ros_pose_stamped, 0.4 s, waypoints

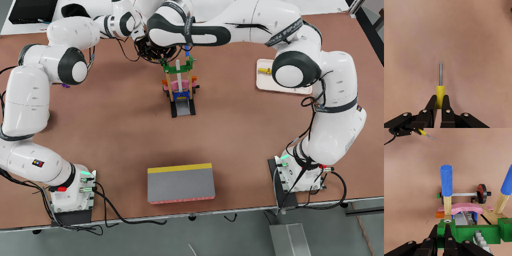R 419 62 287, 1 -1 -100, 5 -100 1, 11. L 664 163 62, -11 -22 -97, -90 43 0, 11. Camera -264 -18 1050, 42 -2 -91, -8 -100 -1
right_pose: {position: {x: 0.4194, y: 0.0617, z: 0.2872}, orientation: {x: 1.000, y: 0.027, z: 0.004, w: 0.005}}
right_gripper: {position: 0.0109}
left_pose: {position: {x: 0.6643, y: 0.1626, z: 0.0619}, orientation: {x: 0.531, y: -0.838, z: 0.067, w: 0.106}}
left_gripper: {position: 0.0115}

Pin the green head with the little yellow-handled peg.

right_pose: {position: {x: 0.4193, y: 0.0616, z: 0.2872}, orientation: {x: 1.000, y: 0.027, z: 0.004, w: 0.005}}
right_gripper: {position: 0.0003}
left_pose: {position: {x: 0.5759, y: 0.2055, z: 0.1662}, orientation: {x: 0.687, y: -0.688, z: 0.107, w: 0.209}}
left_gripper: {position: 0.0000}
